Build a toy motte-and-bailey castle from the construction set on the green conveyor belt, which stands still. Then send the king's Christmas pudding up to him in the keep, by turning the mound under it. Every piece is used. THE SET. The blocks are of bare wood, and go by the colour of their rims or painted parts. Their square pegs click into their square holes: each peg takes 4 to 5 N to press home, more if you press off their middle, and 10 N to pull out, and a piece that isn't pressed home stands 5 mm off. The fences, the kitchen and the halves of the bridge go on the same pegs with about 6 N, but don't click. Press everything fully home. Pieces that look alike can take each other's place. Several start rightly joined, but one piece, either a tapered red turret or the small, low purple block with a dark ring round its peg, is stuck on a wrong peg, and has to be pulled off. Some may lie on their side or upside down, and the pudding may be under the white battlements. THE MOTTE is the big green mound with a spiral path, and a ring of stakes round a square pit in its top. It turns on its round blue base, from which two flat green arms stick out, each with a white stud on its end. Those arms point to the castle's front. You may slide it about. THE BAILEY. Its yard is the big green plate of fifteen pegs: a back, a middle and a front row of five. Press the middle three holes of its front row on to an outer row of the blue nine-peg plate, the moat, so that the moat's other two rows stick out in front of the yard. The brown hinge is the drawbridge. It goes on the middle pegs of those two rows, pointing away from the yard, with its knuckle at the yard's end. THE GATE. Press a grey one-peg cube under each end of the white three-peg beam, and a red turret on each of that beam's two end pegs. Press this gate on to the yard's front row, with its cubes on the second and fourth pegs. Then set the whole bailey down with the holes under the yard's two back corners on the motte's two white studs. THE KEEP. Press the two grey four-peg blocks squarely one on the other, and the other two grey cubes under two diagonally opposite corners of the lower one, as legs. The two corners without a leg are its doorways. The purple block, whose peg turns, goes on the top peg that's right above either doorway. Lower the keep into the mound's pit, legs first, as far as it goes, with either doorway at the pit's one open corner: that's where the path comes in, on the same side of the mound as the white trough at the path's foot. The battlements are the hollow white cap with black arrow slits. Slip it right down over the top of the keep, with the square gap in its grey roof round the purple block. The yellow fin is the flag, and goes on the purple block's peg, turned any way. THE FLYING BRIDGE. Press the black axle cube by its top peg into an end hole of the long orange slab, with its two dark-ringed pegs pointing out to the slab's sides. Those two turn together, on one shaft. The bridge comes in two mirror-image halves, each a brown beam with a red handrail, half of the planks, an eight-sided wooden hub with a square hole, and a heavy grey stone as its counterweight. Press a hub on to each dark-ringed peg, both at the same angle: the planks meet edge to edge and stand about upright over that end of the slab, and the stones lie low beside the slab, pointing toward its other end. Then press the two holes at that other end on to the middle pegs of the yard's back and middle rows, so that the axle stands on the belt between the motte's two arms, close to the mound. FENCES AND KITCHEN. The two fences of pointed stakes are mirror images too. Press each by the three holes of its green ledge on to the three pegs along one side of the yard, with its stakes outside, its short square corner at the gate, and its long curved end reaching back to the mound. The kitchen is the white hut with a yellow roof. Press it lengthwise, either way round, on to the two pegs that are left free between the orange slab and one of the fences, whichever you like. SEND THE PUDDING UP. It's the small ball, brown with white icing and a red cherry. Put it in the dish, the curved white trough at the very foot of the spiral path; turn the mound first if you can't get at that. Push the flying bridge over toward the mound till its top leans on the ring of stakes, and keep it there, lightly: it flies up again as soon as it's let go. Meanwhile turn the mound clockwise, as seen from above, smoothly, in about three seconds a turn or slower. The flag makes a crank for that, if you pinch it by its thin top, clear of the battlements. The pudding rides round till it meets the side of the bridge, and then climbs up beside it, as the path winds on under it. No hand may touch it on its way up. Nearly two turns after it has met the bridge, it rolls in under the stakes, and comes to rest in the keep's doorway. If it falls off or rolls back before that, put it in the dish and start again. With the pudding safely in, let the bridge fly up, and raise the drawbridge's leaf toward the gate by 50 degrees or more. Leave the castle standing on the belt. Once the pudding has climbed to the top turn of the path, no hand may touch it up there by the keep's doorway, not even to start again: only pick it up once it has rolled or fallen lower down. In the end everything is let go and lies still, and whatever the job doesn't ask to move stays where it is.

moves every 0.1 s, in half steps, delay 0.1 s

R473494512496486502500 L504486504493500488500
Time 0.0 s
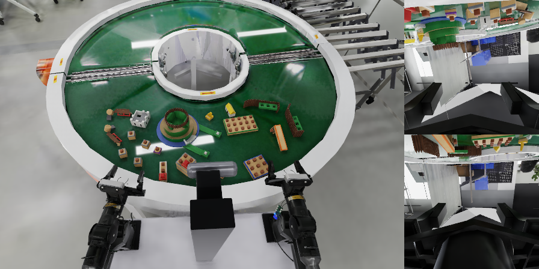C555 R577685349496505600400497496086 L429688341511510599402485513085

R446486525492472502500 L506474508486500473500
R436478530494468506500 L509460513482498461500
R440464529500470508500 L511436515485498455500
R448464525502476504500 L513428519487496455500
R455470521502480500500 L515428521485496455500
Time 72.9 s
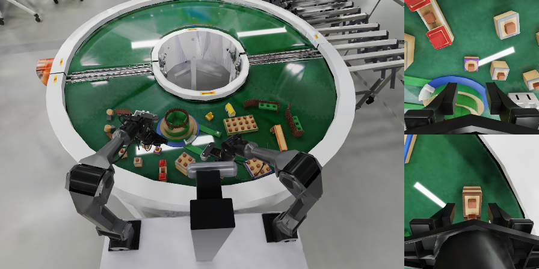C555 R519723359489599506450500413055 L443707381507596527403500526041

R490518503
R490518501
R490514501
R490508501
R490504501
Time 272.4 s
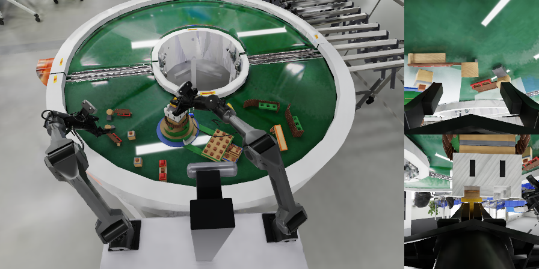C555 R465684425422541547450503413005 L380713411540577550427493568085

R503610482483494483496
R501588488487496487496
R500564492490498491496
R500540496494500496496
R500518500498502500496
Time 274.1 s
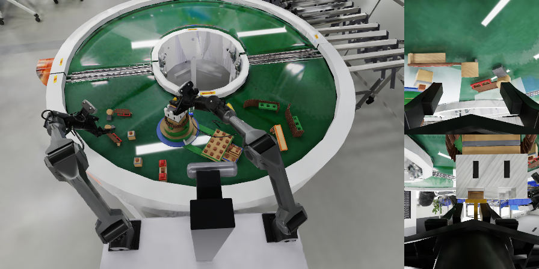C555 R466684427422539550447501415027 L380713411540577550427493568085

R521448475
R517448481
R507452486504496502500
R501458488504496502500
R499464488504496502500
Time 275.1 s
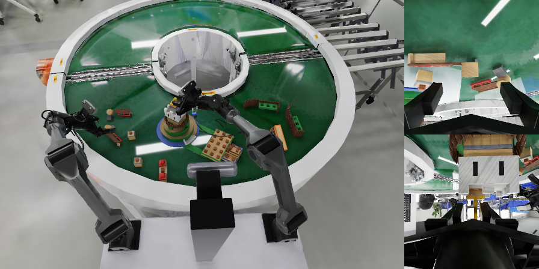C555 R470683425423542548447501415027 L380713411540577550427493568085

R496458492506496504500
R496458492506496504500
R496458492506496504500
R496458492506496504500
R500500500500500500500
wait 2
R500494500
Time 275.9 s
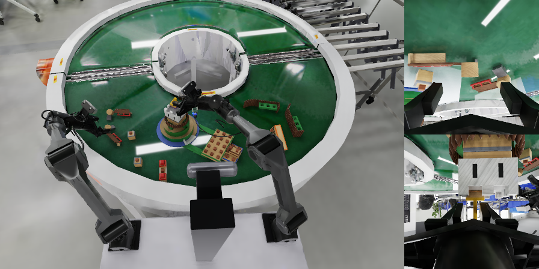C555 R470684425423542548447501415027 L380713411540577550427493568085

R500492500
R500492500
R500488500
R500476500
R500470500
R498472500
R498480498
R500486498
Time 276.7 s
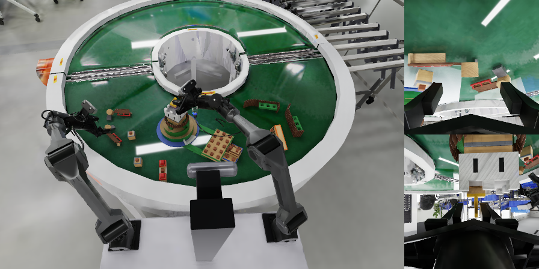C555 R470682425424542548446500416027 L380713411540577550427493568085

R500488498
R500488498
R498486498
R500486498
R500488498
R500490498
R500490498
R500488498
R500490498
R500490498
R500490500
R500490498
R506442498506500502526
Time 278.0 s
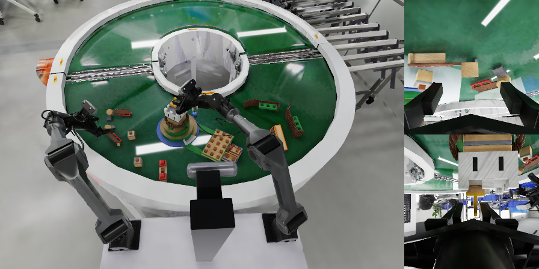C555 R470682425423543548447500415027 L380713411540577550427493568085

R512396499512502507526
R540368506516506507513
R565358514518510507500
R583396523514514503500
R588434529510518501500
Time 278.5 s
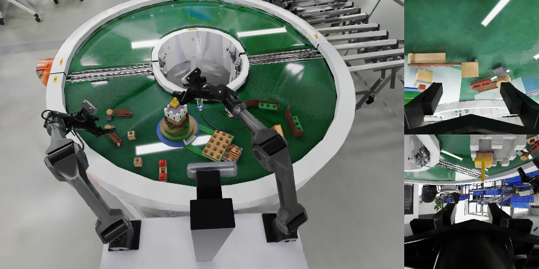C555 R476664426424537553445505417053 L380713411540577550427493568085

R586462531506518496500
R559482521502512496500
R559494519500512496500
R569502520500514496500
R583504525498516494500
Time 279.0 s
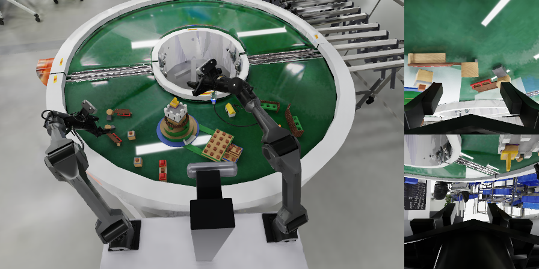C555 R491658431430538560438508422053 L380713411540577550427493568085

R563500522500514496500
R565502520500514494500
R569510516498514494500
R583516519496516494500
R565512518498514494500
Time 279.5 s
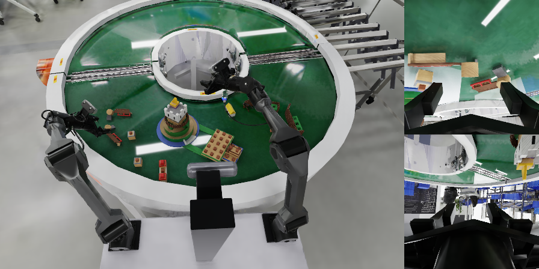C555 R505659434437542565431509428053 L380713411540577550427493568085

R563514514498512494500
R568520510496514494500
R582526511494516492500
R564520510496512494500
R564522508496512494500
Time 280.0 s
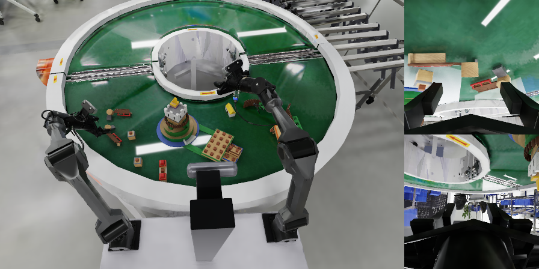C555 R520663436445547569425509434053 L380713411540577550427493568085

R568528504494512494500
R580534503494514492500
R562526504496512492500
R562530502494512492500
R566534498494512494500
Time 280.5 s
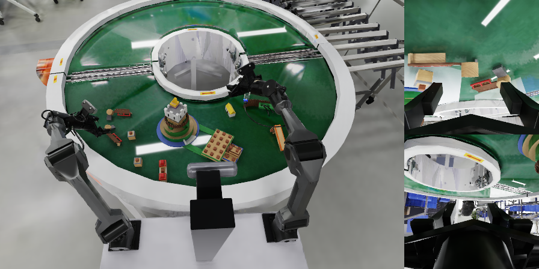C555 R534668436452552571420509440053 L380713411540577550427493568085

R578540496492514494500
R560534499494512494500
R558534497494512496500
R563538492492512494500
R573542490492514494500
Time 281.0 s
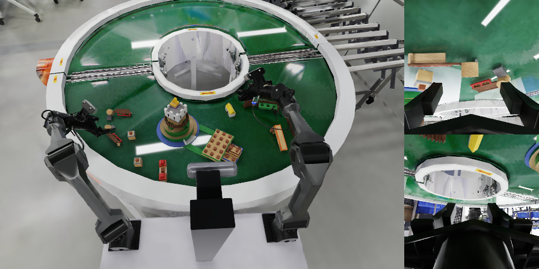C555 R548674433460558571416508446053 L380713411540577550427493568085

R560536495494512494500
R550534495494510494500
R542532494494508494500
R540532494494508494500
R536530496496508496500
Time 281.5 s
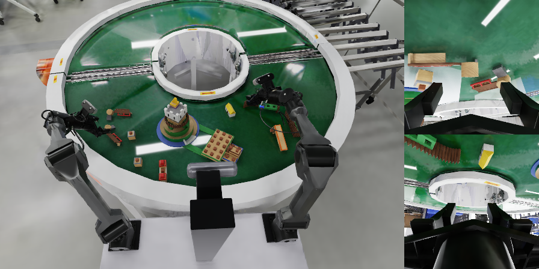C555 R558679430466562571413508451053 L380713411540577550427493568085

R532528498496506496500
R526524499496504496500
R522522501498504496500
R520522499496504498500
R520524499496504498500
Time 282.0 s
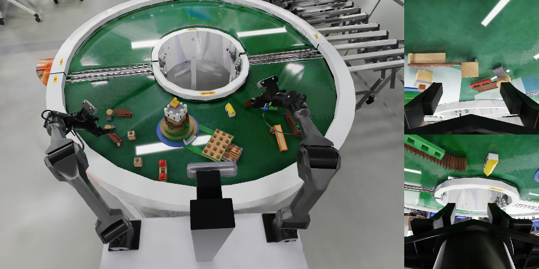C555 R562681428468563571412508453053 L380713411540577550427493568085

R520522501496504498500
R514520501
R510518503
R506518502
R506516502
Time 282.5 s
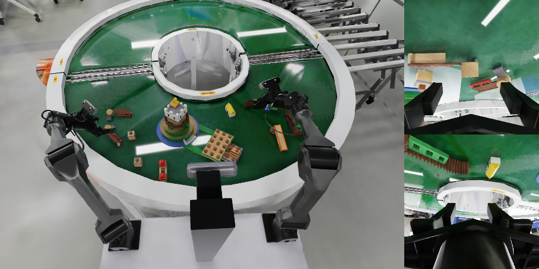C555 R565682428470564570411508454053 L380713411540577550427493568085

R504516504
R504516504
R504516504
R504516504
R504516504
R504516504
R504516504
R504514504
R504512504
R502512504
R502512504
R502512504
R502512504
R502512504
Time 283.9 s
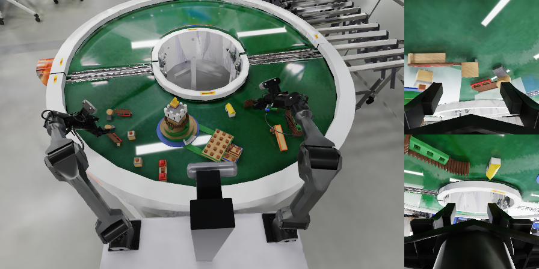C555 R565683428470564570411508455053 L380713411540577550427493568085

R502508502
R502504500
hold
hold
R523516487496506498500
R546532473492510496500
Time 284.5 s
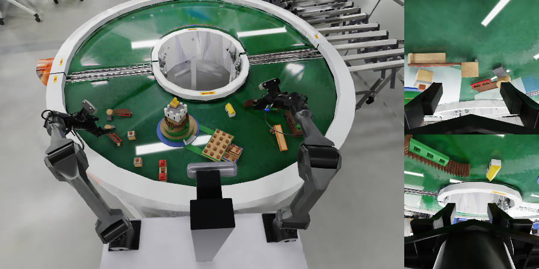C555 R565684428470565570411508455053 L380713411540577550427493568085

R556534467490510495500
R560530463490510497500
R558528459490510497500
R550528459490510497500
R549532455490510497500
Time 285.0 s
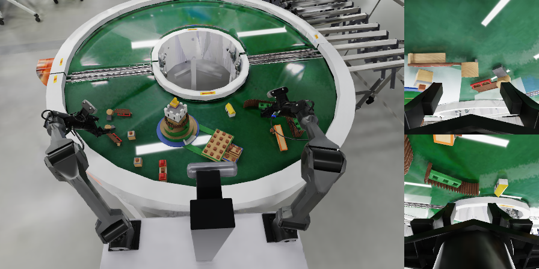C555 R577693421477571566408506462053 L380713411540577550427493568085

R549536451488510497500
R545532454490508497500
R543536450488508497500
R543542446488508499500
R539540450488508499500
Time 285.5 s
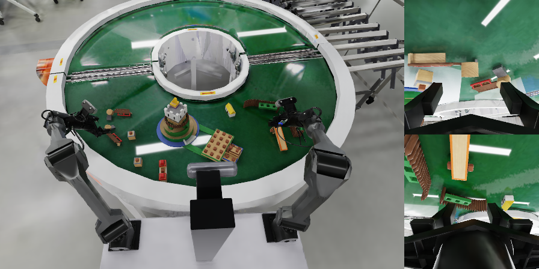C555 R587701411483576562405504469053 L380713411540577550427493568085

R537546450488508501500
R531546452488508501500
R525546453488508503500
R514532467490506503500
R503530484494502504500
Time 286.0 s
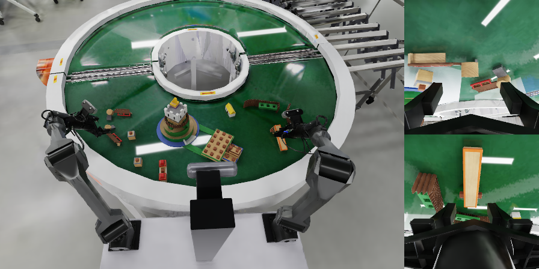C555 R595710401488581557403503475053 L380713411540577550427493568085

R498532496
R494536500496500504500
R494540500494500506500
R492538498492500506500
R490534497494498506500
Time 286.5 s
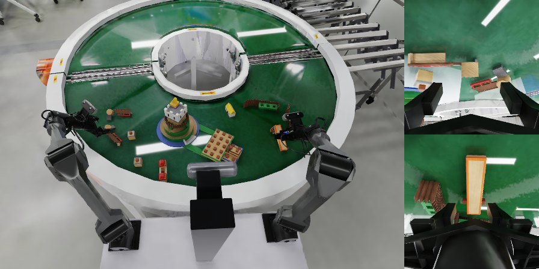C555 R597714402490581557403504477053 L380713411540577550427493568085

R488532495494498506500
R488532495494498506500
R488530495492498506500
R486524495494498506500
R484520493494498506500
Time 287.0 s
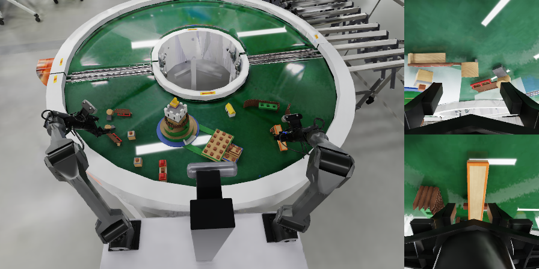C555 R598717402490582557402503479053 L380713411540577550427493568085

R484516493494496504500
R484516493494496506500
R484516493494496506500
R482514493494496506500
R482514493494496506500
